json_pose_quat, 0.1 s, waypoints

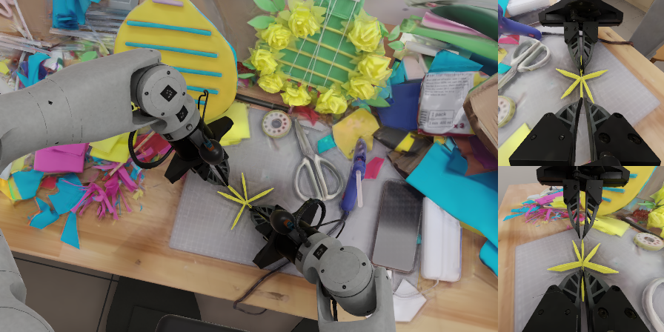R 306 29 12, 41 70 -58, 86 -51 0, 1. L 341 88 30, -29 -49 -82, -86 51 0, 8. Camera 103 -9 1058, 26 6 -96, 22 -98 0
{"right": {"position": [0.306, 0.029, 0.012], "rotation": [0.226, -0.773, -0.441, -0.396], "gripper": 0.001}, "left": {"position": [0.341, 0.088, 0.030], "rotation": [0.261, 0.473, -0.828, 0.148], "gripper": 0.008}}

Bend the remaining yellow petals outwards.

{"right": {"position": [0.305, 0.030, 0.012], "rotation": [0.223, -0.774, -0.441, -0.396], "gripper": 0.000}, "left": {"rotation": [0.263, 0.475, -0.826, 0.149]}}
